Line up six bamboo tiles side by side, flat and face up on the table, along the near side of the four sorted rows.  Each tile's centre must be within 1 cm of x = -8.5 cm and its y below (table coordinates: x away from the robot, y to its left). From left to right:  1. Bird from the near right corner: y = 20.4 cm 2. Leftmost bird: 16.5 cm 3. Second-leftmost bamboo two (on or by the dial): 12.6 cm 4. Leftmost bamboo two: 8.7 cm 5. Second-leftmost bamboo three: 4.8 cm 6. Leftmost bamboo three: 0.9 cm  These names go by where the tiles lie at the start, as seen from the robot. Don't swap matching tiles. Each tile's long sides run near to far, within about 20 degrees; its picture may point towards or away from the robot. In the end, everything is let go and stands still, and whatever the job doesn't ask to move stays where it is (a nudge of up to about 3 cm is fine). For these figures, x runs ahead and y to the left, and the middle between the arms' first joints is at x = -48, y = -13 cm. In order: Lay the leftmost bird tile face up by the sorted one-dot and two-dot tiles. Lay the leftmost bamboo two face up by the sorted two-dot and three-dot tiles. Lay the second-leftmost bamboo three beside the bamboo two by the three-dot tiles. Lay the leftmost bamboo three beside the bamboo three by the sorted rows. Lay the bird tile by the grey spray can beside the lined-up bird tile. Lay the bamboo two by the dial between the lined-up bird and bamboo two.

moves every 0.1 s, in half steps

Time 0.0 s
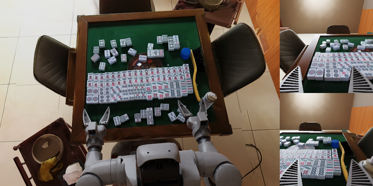C568 R565779356488533594599501512119e564732192 L437783342489537592599502510119e453729181

R508508495496500500460 L503502512500498500460
R517518487494502499460 L504506524498498500460
R535538473486502499472 L507510555496496500460
R552556460480502498500 L511512581496494498471
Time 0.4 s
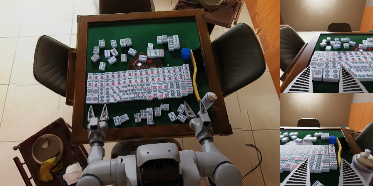C568 R571784352490539591599500511073e564731192 L439786349488540591599501513058e453742188

R565570448474504498500 L514510610498492498480
R576580440470504497500 L515514628498490500500
R569576444472502498500e534502499 L516516638496488500500
R556566453476502498500e542504502 L516512642496488498500
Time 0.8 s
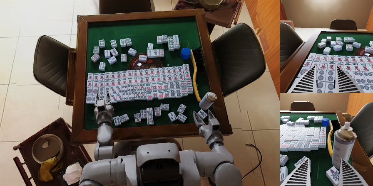C568 R585798342492555583600500509072e567731191 L443792372482544588598501520044e454769217

R537548465482500498500 L516510642496486498500
R526534476488500499500 L516512642496484498500
R511516489 L520512640496484496500
R502506498 L522512638494484495500
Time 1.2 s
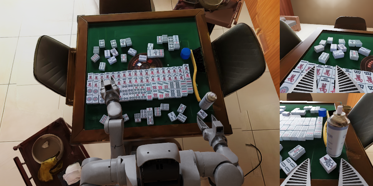C568 R590803338493561579600500509072e571731192 L446797399473549583595501531044e463779252

L524512639494484497500e532492661
L526514641494484497500e520478656
L522512638496484498500
Re512494497 L526510635496486496500
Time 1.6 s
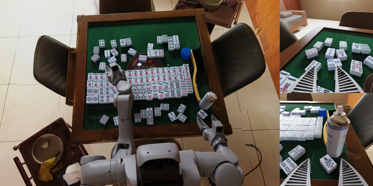C568 R590803338493561579600500509072e572732192 L449803425464554576591502542044e468775281

Re514494497 L529512625496488496500
L528510619498490496500e485440623
L525506599500492496500e471444606
L501500578500492500500
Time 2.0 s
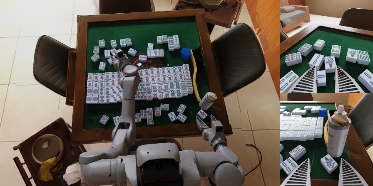C568 R589804338493561578600500509072e573731192 L454808444461557572588500548044e467765301

L499498554500494500500
L505496537
L506496519e484482525
Re508494499 L503496506e485492513
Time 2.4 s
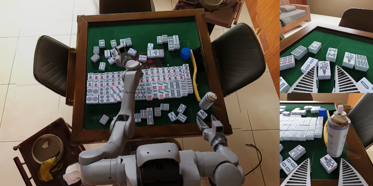C568 R590804338493561579600500509072e573731191 L455808451459557571587500550044e465759310

Re508494499 L490496501
L496498502
hold
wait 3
L498504502
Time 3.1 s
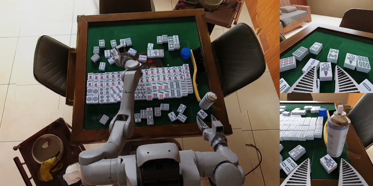C568 R590804338493561579600500509072e574730191 L454808451459557571586500550044e464759310

L498508502
L500510502
L502510504e483494511
L500510504e479492510
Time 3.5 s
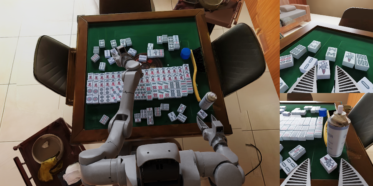C568 R590804338493561579600500509072e574730191 L456810452460557571587499550044e463758311

L486508505
L490508505
L497508508
L497508508
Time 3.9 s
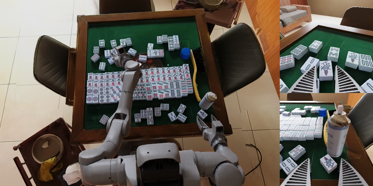C568 R590804338493561579600500509072e574730191 L453812453458557571586500550044e461757312

L497508508
L497508508e485488513
L497508508e483488515
L485506507
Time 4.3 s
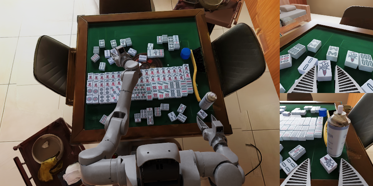C568 R590804338493561579600500509072e574730191 L453814454459557571586500550044e459756314

L492504505
L497504506
L497504510
L495506510
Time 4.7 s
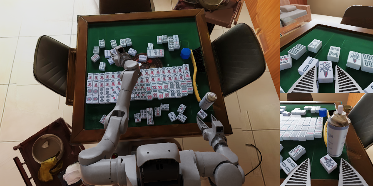C568 R590804338493561579600500509072e574730191 L452815455458557571586500550044e458754316

L495504508
L498502504498500500479
L500500502498500500479e493494507
L502500502500500500490
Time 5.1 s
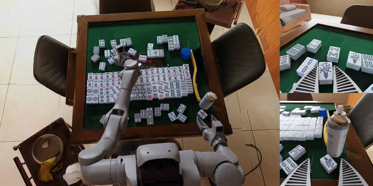C568 R590804338493561579600500509072e574730191 L452815456459558571586500550034e457753317

L496500502500500500490
L498500500500500500490
hold
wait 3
R500500500500506500500 L500486500
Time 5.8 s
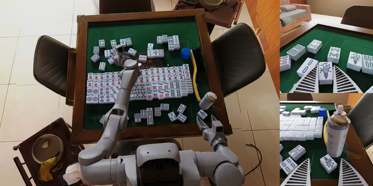C568 R590804338494561579600500508072e573731191 L452815456458557571586500550034e457753317

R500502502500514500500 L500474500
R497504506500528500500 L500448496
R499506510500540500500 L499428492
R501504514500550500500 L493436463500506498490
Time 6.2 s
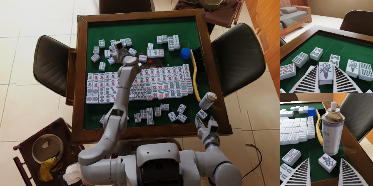C568 R589806339511562578599500485072e563732192 L451803455459557571587500550032e456755314

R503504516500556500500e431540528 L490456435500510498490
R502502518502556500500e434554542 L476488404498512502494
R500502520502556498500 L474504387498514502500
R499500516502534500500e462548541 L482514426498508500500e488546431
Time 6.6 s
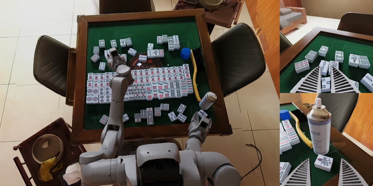C568 R590807340539562568587500451072e550740199 L448797440465557574590500543022e453767300

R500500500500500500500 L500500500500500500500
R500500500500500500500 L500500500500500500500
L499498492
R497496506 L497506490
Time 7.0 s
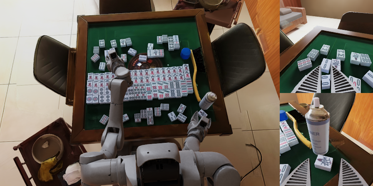C568 R590808340541563566585500447072e550742200 L447798437465557575591500542022e453769298

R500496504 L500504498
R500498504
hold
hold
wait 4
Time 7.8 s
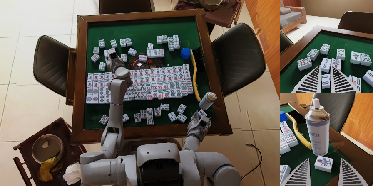C568 R590807341541562567585500447072e550742201 L447798437465557574591500542022e453769297

hold
hold
L501506510500502500479
L502510520500504500479
L502524548500508500495
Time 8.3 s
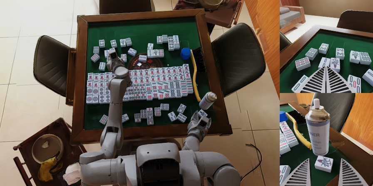C568 R590807341541562567585500447072e550742201 L447800438467558575591500541000e452769298

L504532571500512500500
L501534578500514502500
L501532580500514502500
L495520558502508502500
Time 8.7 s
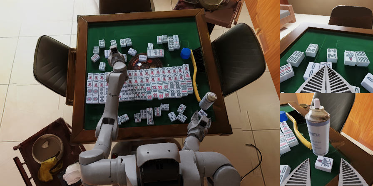C568 R590807341541562567585500447072e550742201 L450809454476559577595500530000e446761308

L491504535
L494500518
L497496508
L498496504
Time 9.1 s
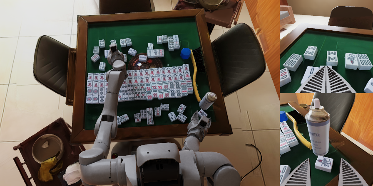C568 R590807341541562567585500447072e550742201 L449810457476558578595500530000e445759310

L498496504
L498496504
L498496504
L498496502
L498496502
L500496502
L500496502
hold
L498496502
L498496502
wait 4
L500506500
L500510500
L500514500498502500500
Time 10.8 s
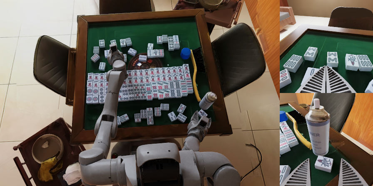C568 R590807341541562567585500447072e550742201 L449810457475557578595501530000e445759310

L500516500
L498512500
L500510498
L500510498
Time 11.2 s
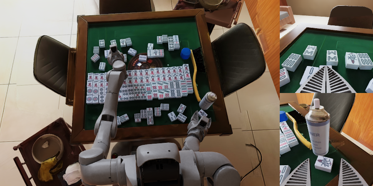C568 R590807341541562567585500447072e550742201 L449812457476558578596501529000e445759310

L500514498
L498516498
L498514498
L498510498
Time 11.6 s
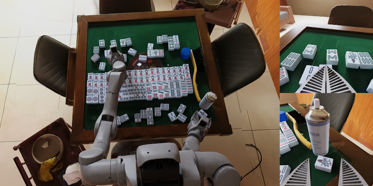C568 R590807341541562567585500447072e550742201 L449813458476558578596501529000e445759310

L500506498
L500504498
L500504498
L500506498
L500506498
L500504498
L500500500
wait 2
L500504498
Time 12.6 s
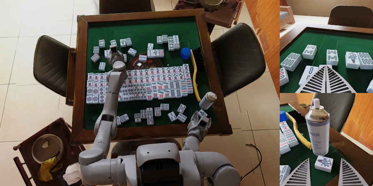C568 R590807341541562567585500447072e550742201 L449813458476557578596501529000e445758311

L500504498
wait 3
L500504498
L500504500
hold
hold
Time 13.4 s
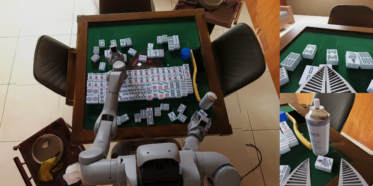C568 R590807341541562567585500447072e550742201 L449813458476558578596501529000e445758311

L500508498
L500510498
L500508498
L500508498
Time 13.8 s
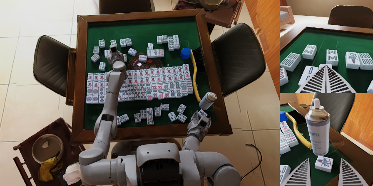C568 R590807341541562567585500447072e550742201 L449813458476557578596500529000e445758311

L502506496
L506506497
L512506495
L516506495
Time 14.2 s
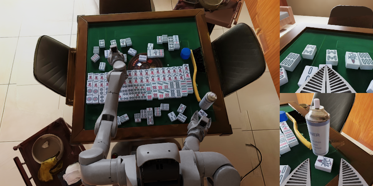C568 R590807341541562567585500447072e550742201 L449813458476557578596501530000e445758311

L518506496
L518506496
L520506496
L518504496
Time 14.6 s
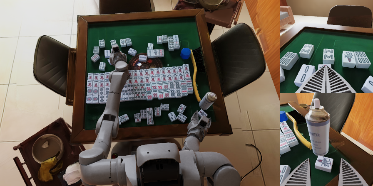C568 R590807341541562567585500447072e550742201 L452813458476557578596501529000e447758311

L514504497
L512504497
L514504497
L514506497
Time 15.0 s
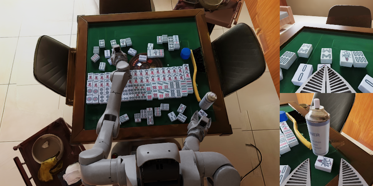C568 R590807341541562567585500447072e550742201 L454813458475557578596501529000e448758311

L512504497
L512504497
L510504497
L508506497
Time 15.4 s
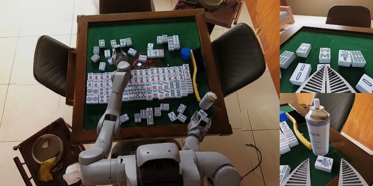C568 R590807341541562567585500447072e550742201 L455813458476557578596501529000e448758311

L506506499
L504506498
L500500500
hold
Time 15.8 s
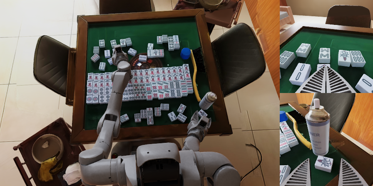C568 R590807341541562567585500447072e550742201 L455813458476557578596501529000e448758311

hold
hold
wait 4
L500486496
L501472494
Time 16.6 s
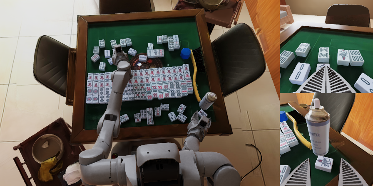C568 R590807341541562567585500447072e550742201 L456812457476558578596501529000e448759311

L497466484502498500540
L498470476502498500540
L500484482502500500540
L499494494502500500520
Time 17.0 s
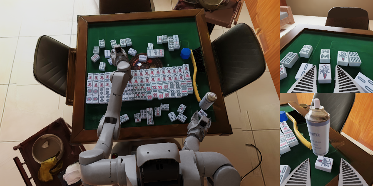C568 R590807341541562567585500447072e550742201 L456808454476558578596500529045e448761308

L498498500500500500510
L498496502
L498494502
L498494502
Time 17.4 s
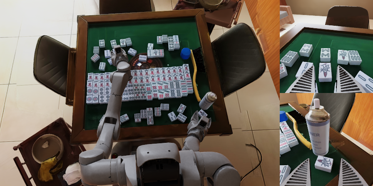C568 R590807341541562567585500447072e550742201 L456809453476558578596501529054e448761308

L498494504
L498494504
L498492504
L498494504
L498494504
L498494502
L498494502
L498494502
L498494504
L498494504
L498496502
L498496502
L498496502
L498494502
L498496502
L498496502
L498496502
L498496502
hold
L498502502
L498508502502498500500
L498512502
